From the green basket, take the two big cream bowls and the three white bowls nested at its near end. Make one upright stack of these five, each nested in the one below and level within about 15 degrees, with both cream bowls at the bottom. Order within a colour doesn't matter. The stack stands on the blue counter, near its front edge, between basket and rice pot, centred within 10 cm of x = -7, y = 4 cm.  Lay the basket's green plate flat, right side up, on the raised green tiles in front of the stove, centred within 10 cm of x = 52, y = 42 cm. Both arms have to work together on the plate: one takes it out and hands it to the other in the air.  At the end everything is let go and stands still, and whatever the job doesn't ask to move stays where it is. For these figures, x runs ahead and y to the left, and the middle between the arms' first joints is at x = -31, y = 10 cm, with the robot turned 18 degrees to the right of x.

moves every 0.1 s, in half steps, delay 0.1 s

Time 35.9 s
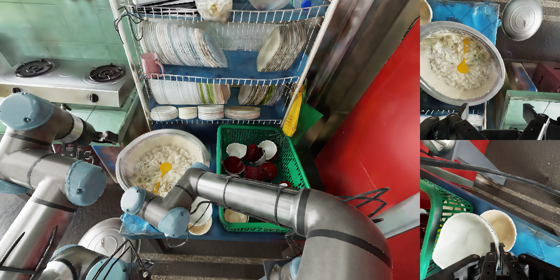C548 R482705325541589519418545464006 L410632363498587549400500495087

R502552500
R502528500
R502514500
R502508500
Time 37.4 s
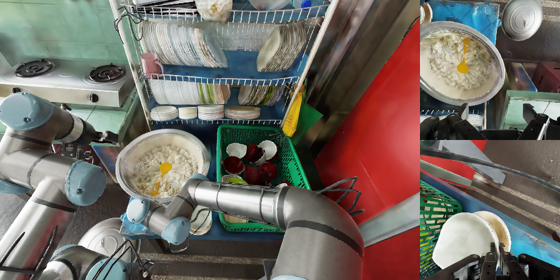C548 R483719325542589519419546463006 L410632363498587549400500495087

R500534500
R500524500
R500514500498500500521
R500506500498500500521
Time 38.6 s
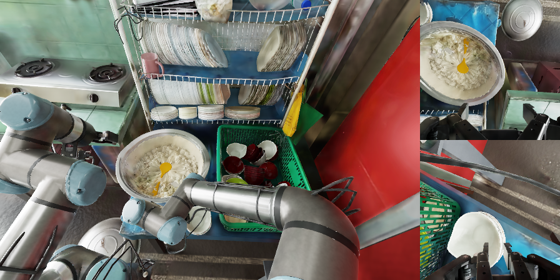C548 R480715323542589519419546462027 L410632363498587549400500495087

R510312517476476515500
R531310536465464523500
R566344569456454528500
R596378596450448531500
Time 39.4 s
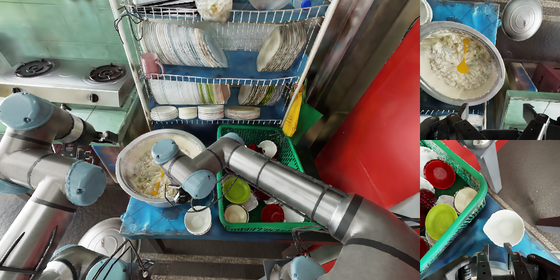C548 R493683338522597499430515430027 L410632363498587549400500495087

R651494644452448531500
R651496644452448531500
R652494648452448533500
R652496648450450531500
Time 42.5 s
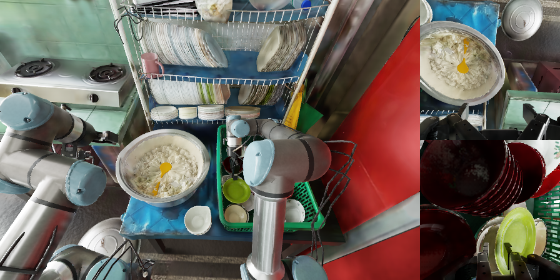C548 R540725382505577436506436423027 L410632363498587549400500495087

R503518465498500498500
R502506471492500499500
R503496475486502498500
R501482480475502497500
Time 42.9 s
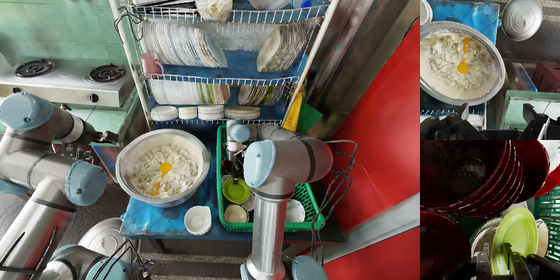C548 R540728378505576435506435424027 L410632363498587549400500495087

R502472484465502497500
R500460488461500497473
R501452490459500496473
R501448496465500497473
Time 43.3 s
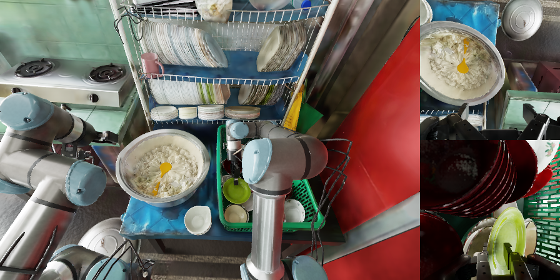C548 R540725376506567426505426433027 L410632363498587549400500495087

R500446500473500498490
R501444504484500498488
R499442506490500499500
R501418506
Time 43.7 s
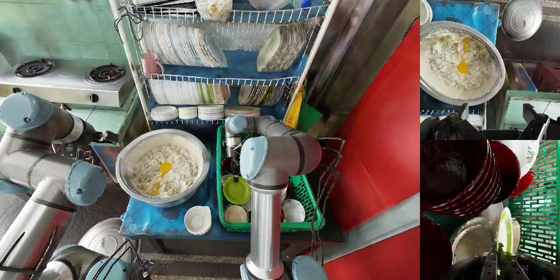C548 R540719375507558419504419442003 L410632363498587549400500495087

R502394502
R504356499
R506326497
R506318497
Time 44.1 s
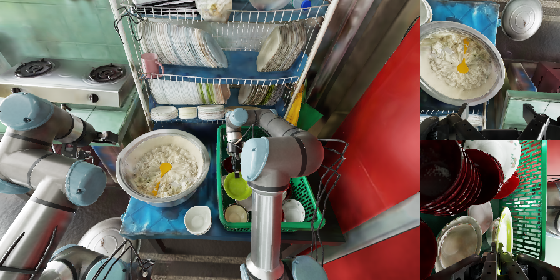C548 R540707376507556418504417444003 L410632363498587549400500495087

R507320495
R505364495
R504408497
R502446498
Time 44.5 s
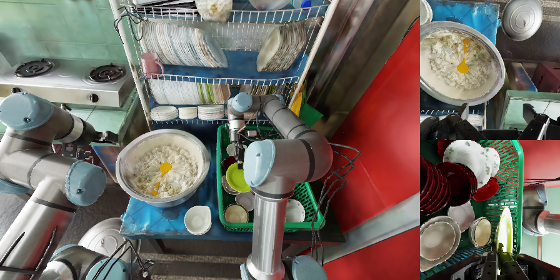C548 R541688375507556418504417444003 L410632363498587549400500495087

R502472500
R502484500
R502492500
R502494500
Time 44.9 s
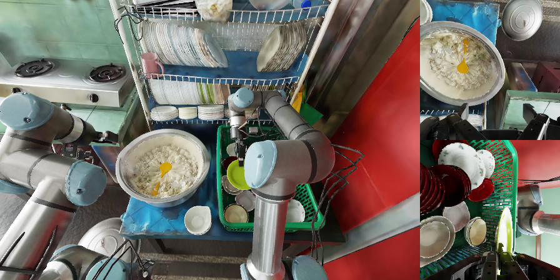C548 R541683375507556418504417444003 L410632363498587549400500495087

hold
hold
hold
hold
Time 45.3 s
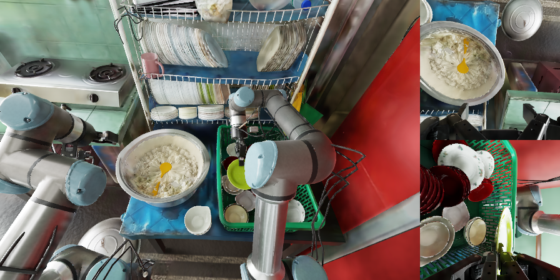C548 R541682375507557418504418444003 L410632363498587549400500495087

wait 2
R481480507498516502497 L521514505500496484460
R463458513496532503497 L544528510502492469460
R437434525493554505497 L573546518501486447460
R418420532491572507497 L596560523502482431490
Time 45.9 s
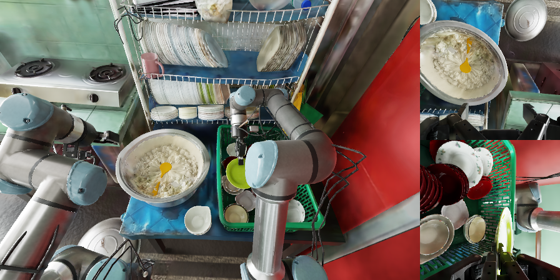C548 R539680376502556417502417444003 L412633364502587549400505494083

R397424541489582508497 L611568527501478421460
R384430549487590508497 L619572530502476415473
R368448555487592510497 L621574529502476411487
R359462560485594510497 L623574529502476411489
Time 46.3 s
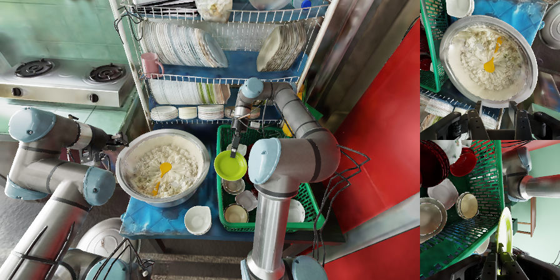C548 R528672380474553419487415449003 L425641367524582551408535486045

R352476565487594510497 L623574529501476409493
R348486568485594510497 L623574529501476409500
R346492568485594510497 L623574527501476409500
R346494568485594510497 L623576525501476409500
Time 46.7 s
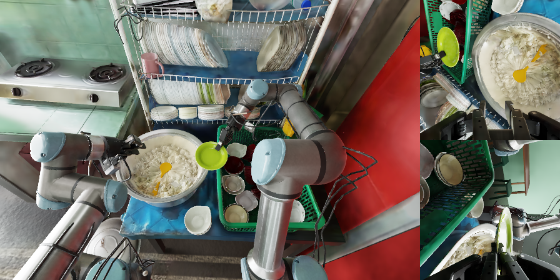C548 R510668387442547433472412462003 L440650371547568556429567478035

R358494564487588510497 L614570522502478415500
R367494559489582510497 L605564518501480421500
R405494542491560507497 L576546510500486443500
R437494525493538505497 L551530503501492462500
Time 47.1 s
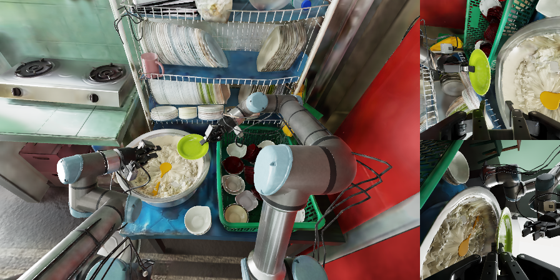C548 R493668395420542457464409478003 L454659375562548562459587473035

R465494511497520505497 L528516498501496480500
R482496504498510502497 L514508498501498490500
R490498501 L506504499
R496498501
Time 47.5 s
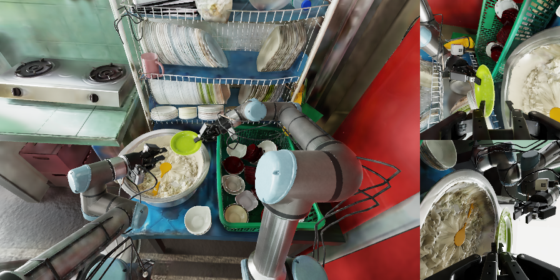C548 R487667398415540467463408484003 L458661375565540564471592472035

R498500500
hold
hold
hold
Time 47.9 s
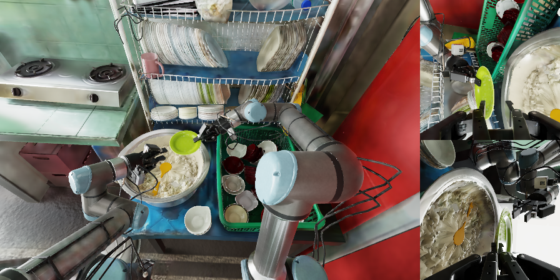C548 R487667398414540468463408485003 L459662375566539564472592472035

hold
L519510518502500500500
L539518537504500497500
L553524549
L560528556
L558528556
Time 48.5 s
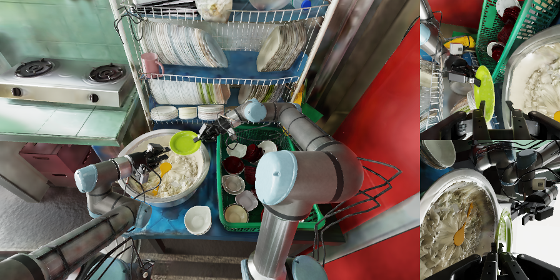C548 R487667397414540467463408484003 L462664379566539565472592473035

L556528553
L542522541
L530514528
L519508518502500500464
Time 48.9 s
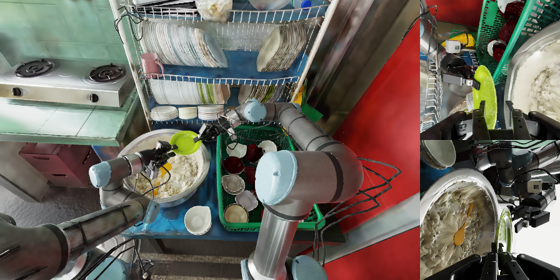C548 R487667398414540467463408484003 L468667385566538565473592474035

L512504510502500500464
L507502507502500500464
L505500503
L503500504502500500473
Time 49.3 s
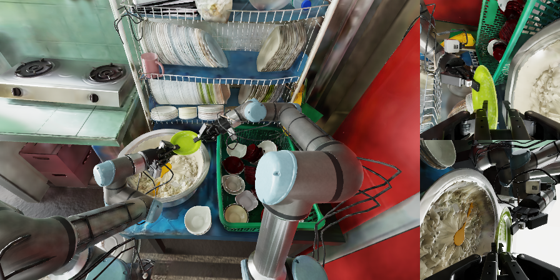C548 R487667398414540467463408484003 L470668386566538565473593474019

L502500502502500500488
R500498498500500500533 L502500502500500500495
R500498498498500500533 L500500500500500500495
R502498500498500500533 L500500500500500500495
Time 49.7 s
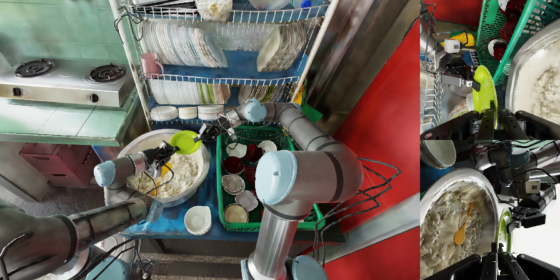C548 R487667398414540467463408484003 L470668387566537565473593475005

R504498499498500500533
R521490507500500500518
R538482515
R556474522
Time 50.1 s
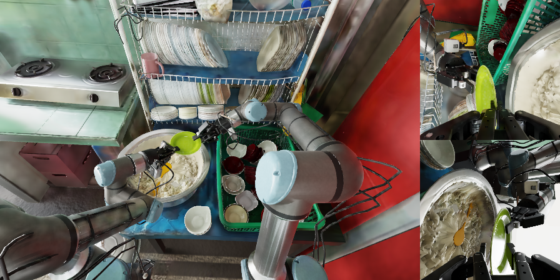C548 R488667398414539467463408485036 L470668387566537565473593475004

R566470525
R553476521
R538482515
R523490509
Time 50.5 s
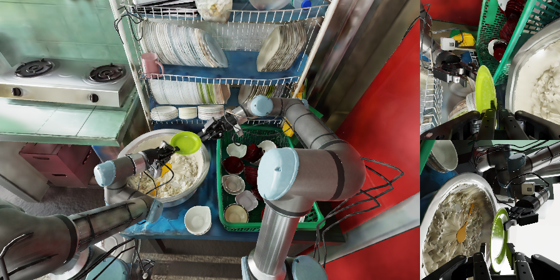C548 R494664400414540467463408485036 L470668387566537565473593475004

R513496504
R506498501
hold
hold
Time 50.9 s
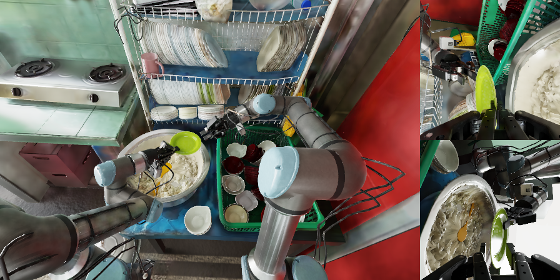C548 R496663401414540467463408485036 L470668387566537565473593475004

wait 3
L467500513498494500496
L433498526496490501496
L389496544494482503496
L355494559494476503496
L330492568492472503496
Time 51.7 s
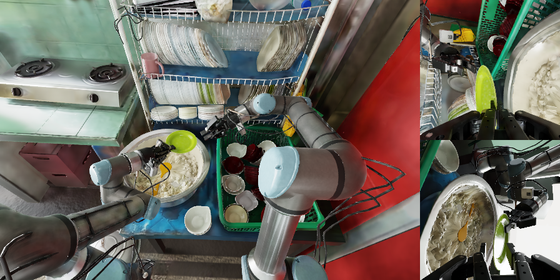C548 R497663401414540467463408485036 L463668389563538567473592473004

L316492572492470503496
L308492573492470503496
L304492574492470503496
L302492574492468503496
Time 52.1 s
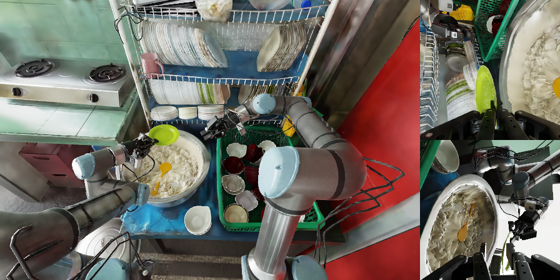C548 R497663401414540467463408485036 L442667398554541573476591467004

L302494574492468503496
L300494574490468503496
L300494574490468503496
L300494574490468503496
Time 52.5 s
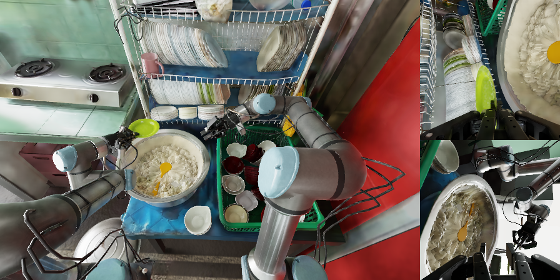C548 R496663401414540467463408485036 L419666407544544578479590461003

L300492574493468505496
L302492574493468505496
L302494574493470505496
L304504574492470503496
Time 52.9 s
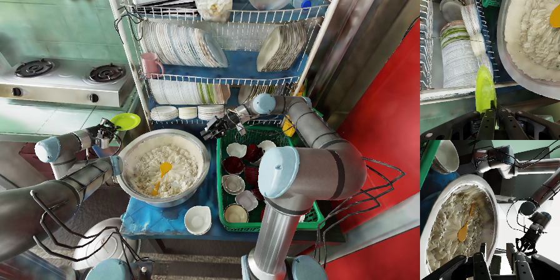C548 R496663401414540467463408485036 L395665416532547582483588456003

L308514571492472503496
L331538564494478503496
L350562555494484503496
L383578545496490501496
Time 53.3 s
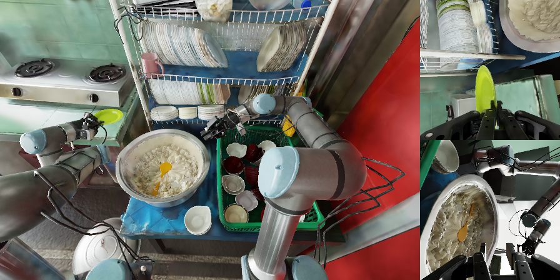C548 R496663401414540467463408485036 L373666424522550584487587451003

L408586535498494500496
L439578523
L461566513
L479548507
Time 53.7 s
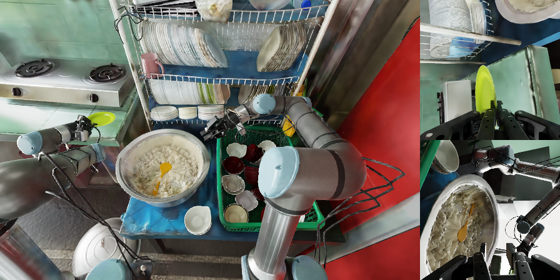C548 R496663401414540467463408485036 L361675429519551584489586450003

L488532504
L494516503500500500514
L496506501500500500513
L497500496500500500513
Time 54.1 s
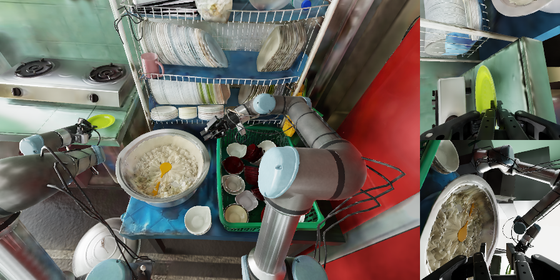C548 R496663401414540467463408485036 L359680429519551584489586450003

L497496492500500500513
L493494477500500500509
L491492463
L489490453
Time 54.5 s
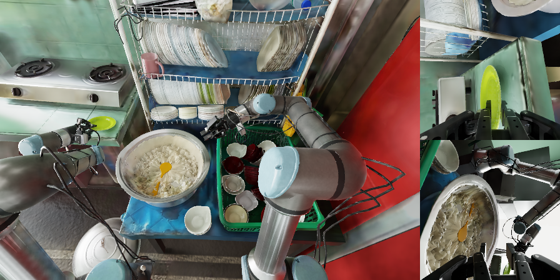C548 R496663401414540467463408485036 L359679428519551584489586450017

L489488447
L487476437
L484462430
L483448424
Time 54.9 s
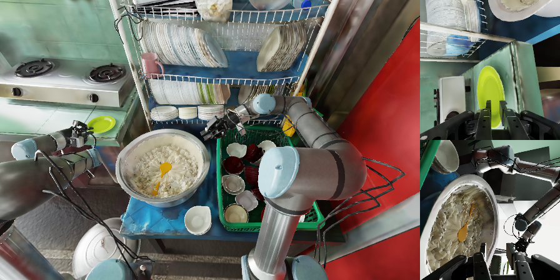C548 R496663401414540467463408485036 L357677422519551584489586450017

L483436422
L487448439
L490462459
L495478477
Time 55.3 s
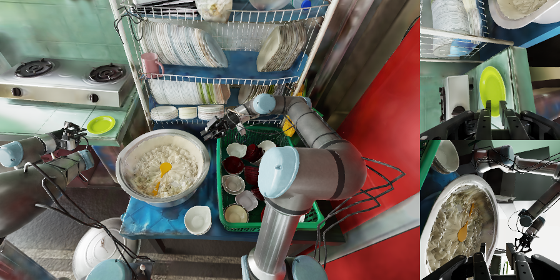C548 R496663401414540467463408485036 L355671413519551584489586450017

L498490488
L499496494
hold
hold
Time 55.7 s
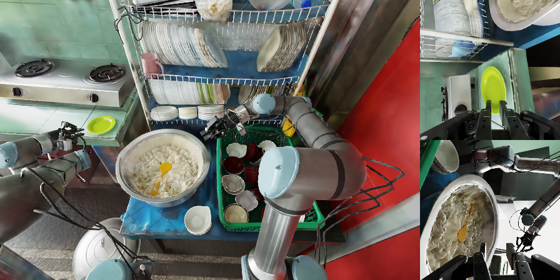C548 R496663401414540467463408485036 L355669411519551584489586450017

hold
hold
hold
hold
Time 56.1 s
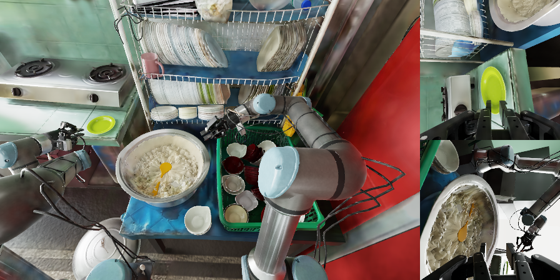C548 R496663401414540467463408485036 L355669411519551584489586450017

hold
hold
hold
hold
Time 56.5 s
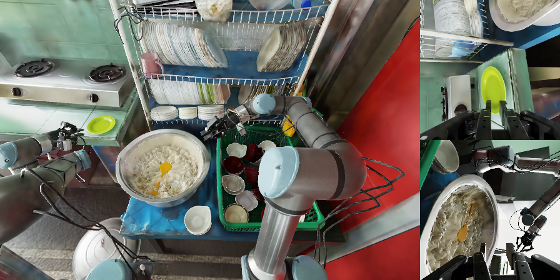C548 R496663401414540467463408485036 L355669411519551584489586450017

hold
hold
hold
hold
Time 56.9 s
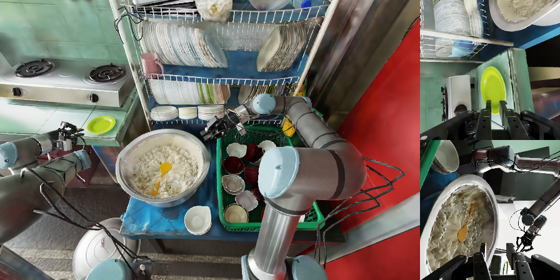C548 R496663401414540467463408485036 L355669411519551584489586450017

done
